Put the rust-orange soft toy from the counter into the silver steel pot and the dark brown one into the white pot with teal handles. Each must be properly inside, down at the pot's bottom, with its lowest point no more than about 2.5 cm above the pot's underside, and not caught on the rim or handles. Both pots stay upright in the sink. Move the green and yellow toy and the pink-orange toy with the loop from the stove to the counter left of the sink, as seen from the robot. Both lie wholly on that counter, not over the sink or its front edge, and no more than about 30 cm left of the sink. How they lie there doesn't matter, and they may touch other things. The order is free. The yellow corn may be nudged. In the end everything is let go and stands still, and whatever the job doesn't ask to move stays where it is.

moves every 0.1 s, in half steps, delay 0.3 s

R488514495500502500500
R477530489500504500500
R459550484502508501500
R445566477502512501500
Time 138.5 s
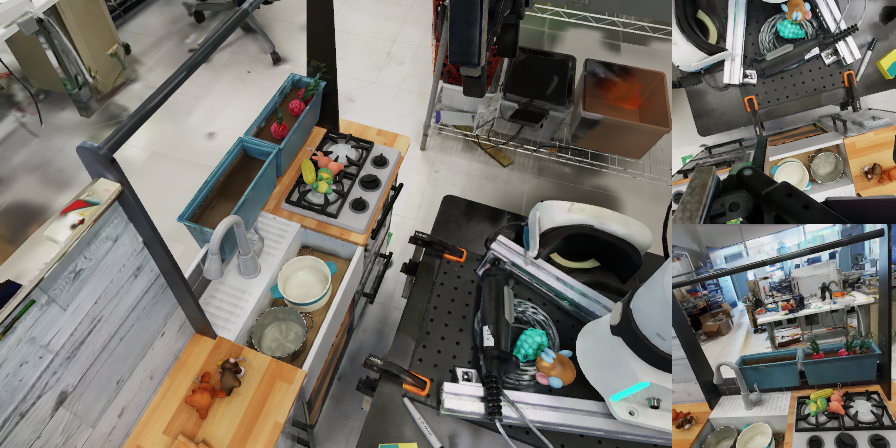C552 R541576357518596481445494417089e630510309

R437574473502516501500
R435576471502518501500
R435576471502520501500
R435574471502520501500
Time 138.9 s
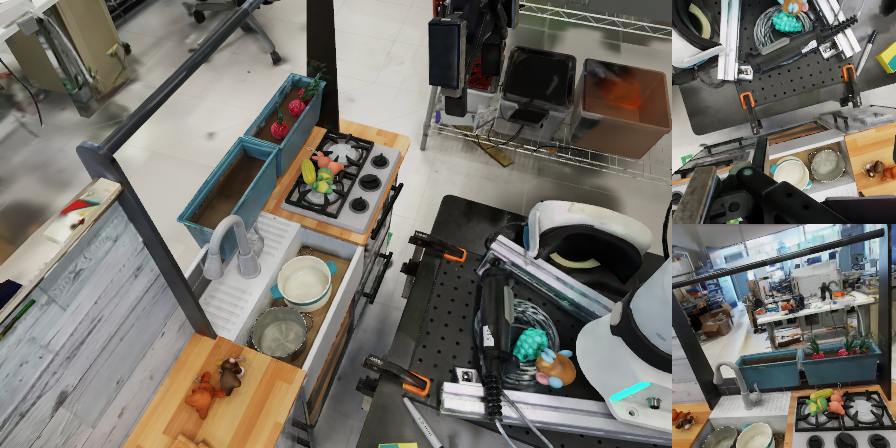C552 R536583355518597482443495418089e628509310

R435572471503522503500
R435572471503522503500
R437572471505524503500
R437574471505524503500
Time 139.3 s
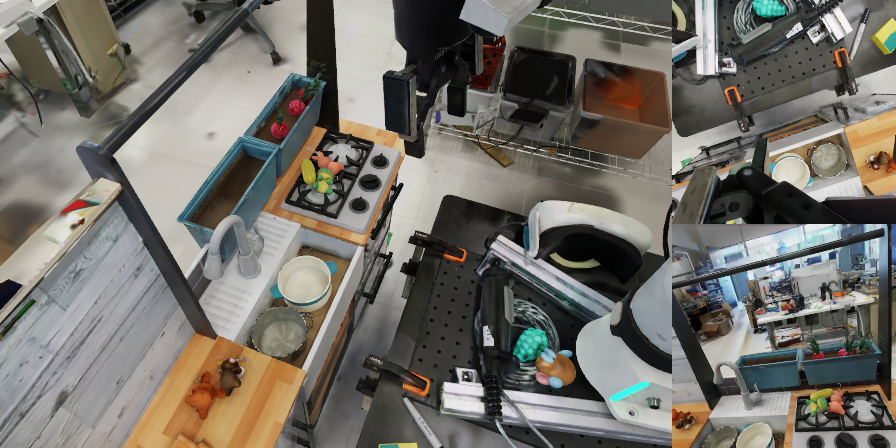C552 R527595351517597482436497423089e621507312

R436574469505526503500
R434574469502526501500
R435574471502526501500
R435574471502528501500
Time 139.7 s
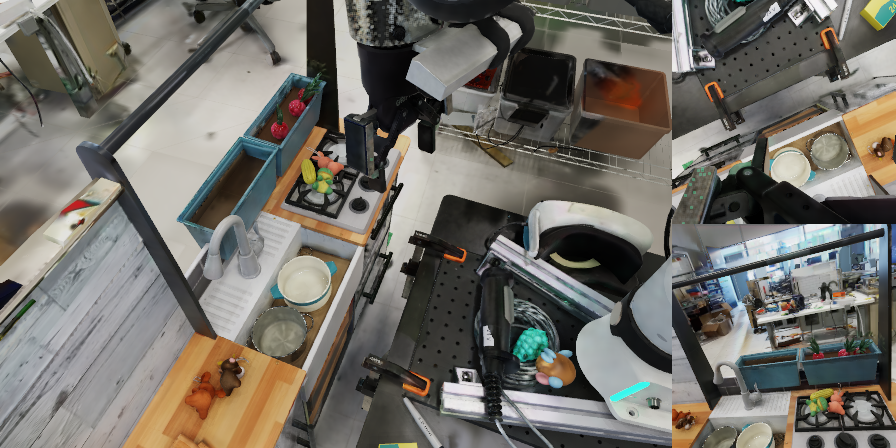C552 R518606348514598484429499430089e614506314

R435574471503528503500
R435574471505528503500
R435574471505528503500
R435574471505530503500
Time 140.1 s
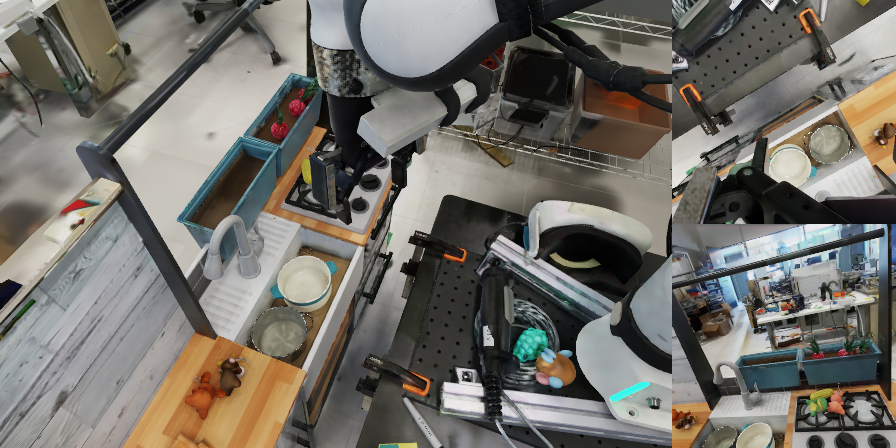C552 R509617344512598484421500439089e606506317

R435574471502530501500
R435574471502530501500
R431572472502528501500
R429572473504528501500
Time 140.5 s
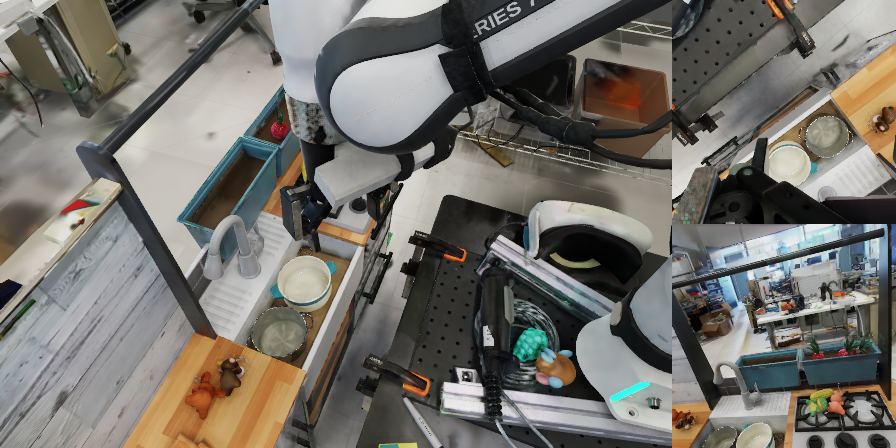C552 R501628341509599486414501449089e597507320

R428572475504528501500
R426572478506528500500
R427574481508528500500
R427574481509528502500
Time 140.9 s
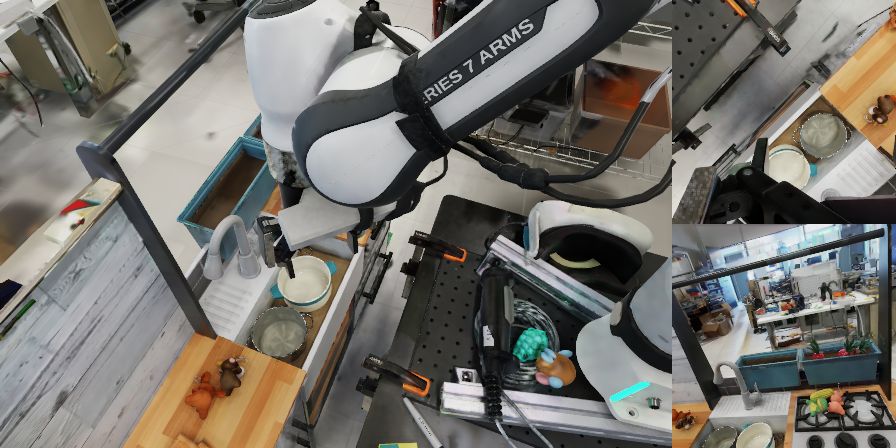C552 R494638337507599486408501460089e588509323

R427576481509528502500
R427576480506528500500
R427576480506526500500
R425576482506526500500
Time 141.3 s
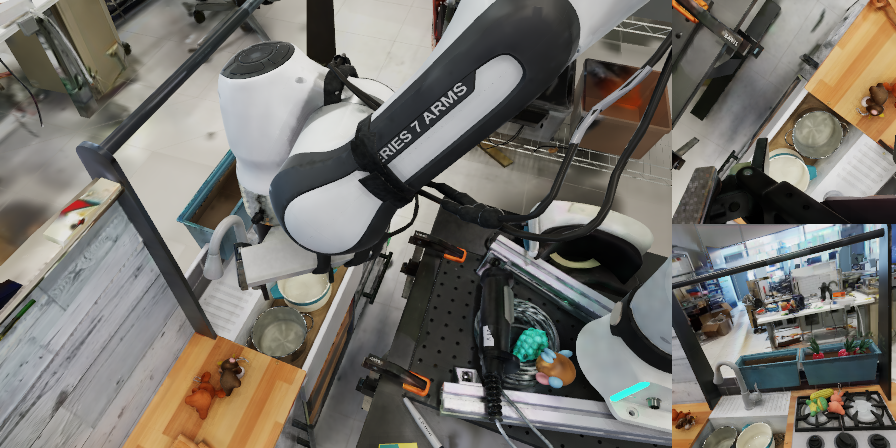C552 R485649333505599489404502473089e577513327

R426576484509526502500
R426576486509526502500
R426578486509526502500
R426578484509524502500
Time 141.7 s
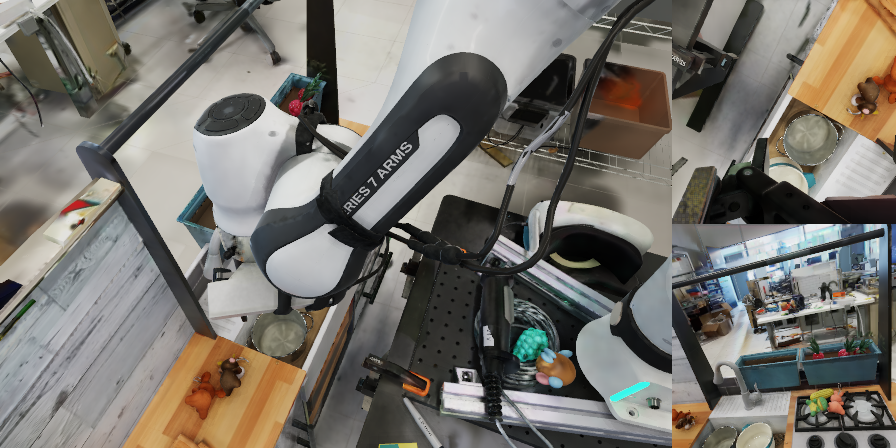C552 R476661329503599490401502487089e564520329

R426578484509524502500
R426578484509524502500
R424578484507522502500
R424578486507522502500
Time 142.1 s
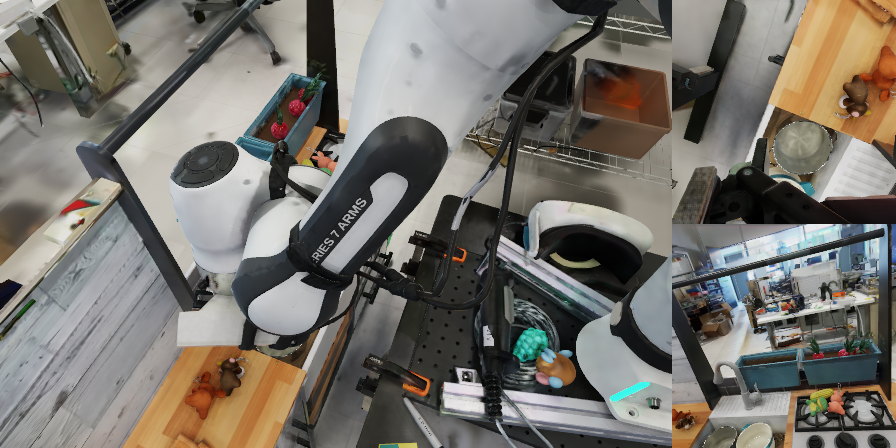C552 R467672325502600493400502498089e553528328

R424578486507520502500
R424580486509520502500
R422580485509518502500
R424578484509518502500
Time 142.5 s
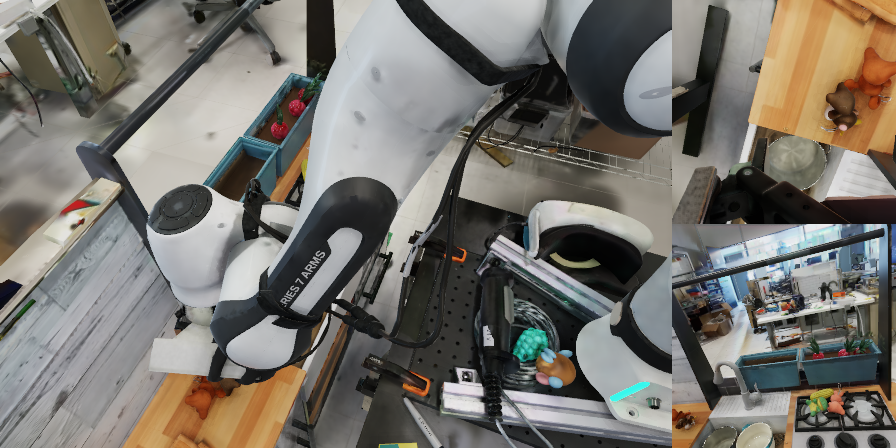C552 R459682322502600495400502509089e544538325

R440558491507514502500
R445552495506512500500
R452544498504510501500
R454538497504508501500
